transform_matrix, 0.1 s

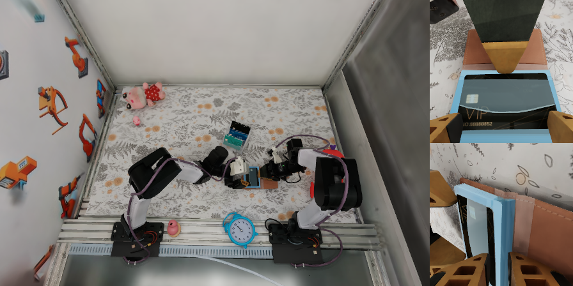R 231 -195 24, -2 71 -70, 2 -70 -71, 14. L 232 -127 28, 1 -88 -48, -100 -1 0, 65. Camera -118 -12 946, 48 2 -87, 2 -100 -1
right matrix: 1.000 0.019 -0.024 0.231 0.031 -0.703 0.710 -0.195 -0.003 -0.711 -0.703 0.024; gripper: 0.014
left matrix: 0.005 -1.000 0.013 0.232 -0.478 -0.014 -0.878 -0.127 0.878 -0.002 -0.478 0.028; gripper: 0.065

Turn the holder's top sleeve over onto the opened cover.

right matrix: 0.999 0.017 -0.037 0.230 0.038 -0.706 0.707 -0.195 -0.014 -0.708 -0.706 0.021; gripper: 0.013
left matrix: 0.018 -1.000 0.006 0.230 -0.501 -0.014 -0.865 -0.124 0.865 0.012 -0.501 0.022; gripper: 0.066
